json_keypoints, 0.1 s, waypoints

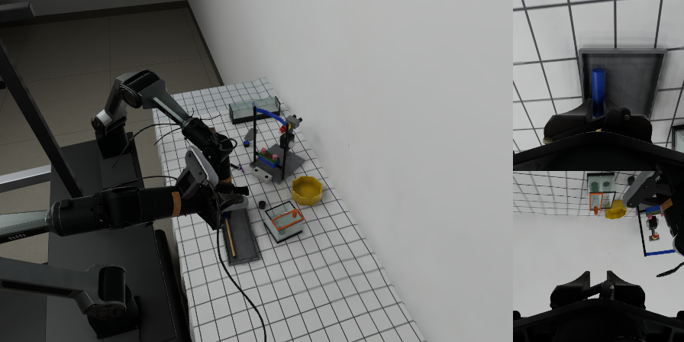R 281 -235 290, 86 28 -43, -26 96 9, 23. L 287 -81 22, 0 -17 -99, 100 -5 0, 12. Camera 199 -694 836, 20 67 -72, 96 -28 0
{"right": {"points": [177.9, -267.7, 341.7, 286.6, -255.1, 287.8, 275.3, -214.0, 291.9]}, "left": {"points": [287.9, -60.5, 140.0, 303.4, -82.0, 21.9, 271.3, -80.3, 21.7]}}

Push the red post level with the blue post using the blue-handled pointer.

{"right": {"points": [178.0, -267.2, 342.0, 286.8, -255.0, 288.2, 275.4, -213.0, 292.5]}, "left": {"points": [289.4, -60.3, 140.1, 310.8, -82.0, 21.9, 265.4, -79.7, 22.0]}}
